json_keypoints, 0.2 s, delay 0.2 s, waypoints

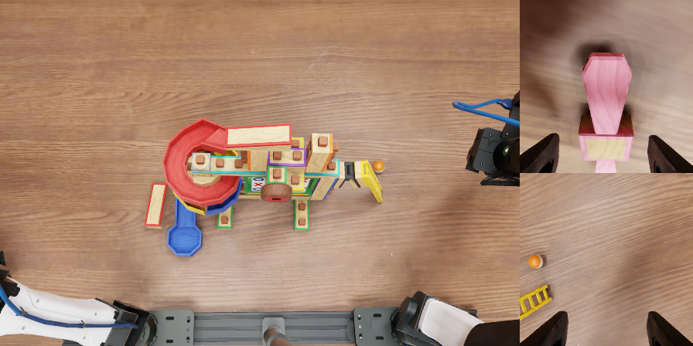R 270 -355 220, 28 -9 -95, -32 -95 0, 49. L 85 544 26, -24 -9 -97, 29 -96 1, 55. Camera 26 42 910, 31 -2 -95, -1 -100 2
{"right": {"points": [236.3, -343.7, 334.8, 281.3, -322.1, 220.2, 259.1, -388.0, 220.2]}, "left": {"points": [113.6, 554.1, 142.2, 95.4, 508.1, 26.7, 73.8, 579.6, 25.8]}}

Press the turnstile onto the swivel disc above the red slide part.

{"right": {"points": [236.0, -344.1, 334.7, 280.9, -321.2, 220.3, 258.8, -387.5, 219.7]}, "left": {"points": [110.9, 551.9, 129.9, 92.3, 505.4, 14.5, 70.4, 577.8, 13.6]}}
